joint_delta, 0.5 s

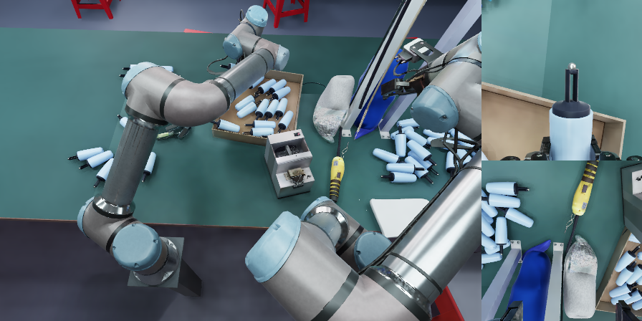R joints 46 -126 110 -95 -71 -41, 378 -379 429, 48 0 -88, -2 100 -1, 88. L joints 59 -41 54 -107 -72 54, 811 79 120, 21 22 -95, 97 8 23, 38. Camera -169 36 988, 50 1 -86, 4 -100 0

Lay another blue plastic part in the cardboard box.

L500575389503519610462
